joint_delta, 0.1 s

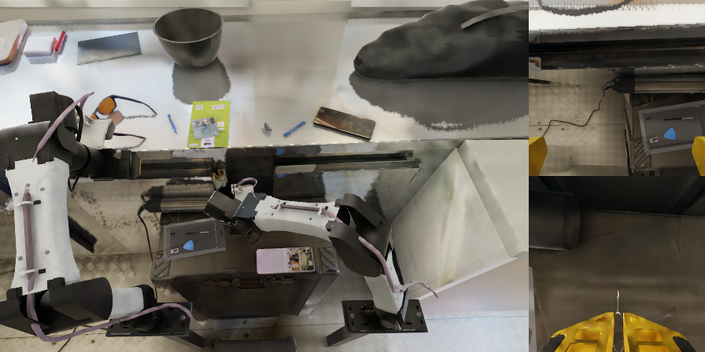R joints 63 119 88 -44 25 54, 260 60 56, 47 3 -88, 10 -100 2, 5. L joints 14 78 99 -85 5 12, 273 363 304, 45 2 -89, 2 -100 -1, 94. Camera -126 15 859, 56 -1 -83, -1 -100 1

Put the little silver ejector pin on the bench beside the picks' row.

R517556541510533544498
